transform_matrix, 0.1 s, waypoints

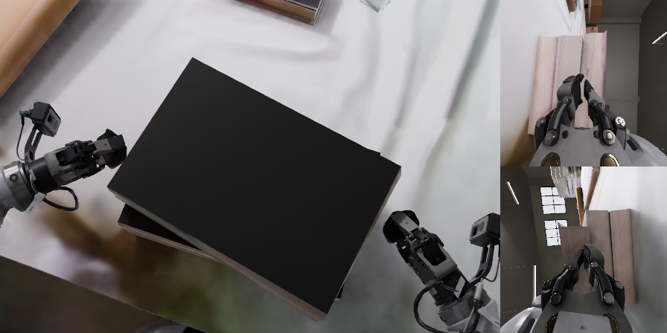R 430 -176 136, 64 76 -13, -8 -10 -99, 0. L 395 298 135, 73 -67 -12, 9 -8 99, 0. Camera 247 10 877, 24 8 -97, 33 -94 0
right matrix: 0.766 -0.078 0.638 0.430 -0.643 -0.099 0.760 -0.176 0.004 -0.992 -0.126 0.136; gripper: 0.000
left matrix: 0.677 0.086 0.731 0.395 0.736 -0.077 -0.672 0.298 -0.001 0.993 -0.116 0.135; gripper: 0.000

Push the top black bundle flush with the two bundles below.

right matrix: 0.750 -0.086 0.656 0.442 -0.662 -0.094 0.744 -0.176 -0.002 -0.992 -0.127 0.138
left matrix: 0.674 0.097 0.733 0.380 0.739 -0.081 -0.669 0.298 -0.006 0.992 -0.126 0.134
